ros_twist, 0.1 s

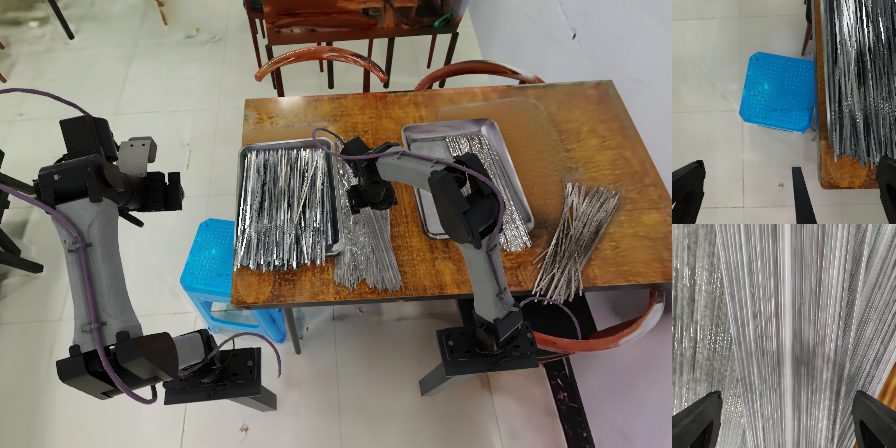R 379 -94 26, 13 -1 -99, 13 -99 3, 68. L 273 347 320, 48 -2 -88, -4 -100 0, 90. Camera -168 30 956, 48 -3 -88, -9 -100 -2

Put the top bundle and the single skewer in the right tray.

right_twist: {linear: {x: 0.000, y: -0.002, z: -0.032}, angular: {x: 0.00, y: 0.00, z: 0.00}}
right_gripper: {position: 0.068}
left_twist: {linear: {x: 0.000, y: 0.000, z: 0.000}, angular: {x: 0.00, y: 0.00, z: 0.00}}
left_gripper: {position: 0.090}
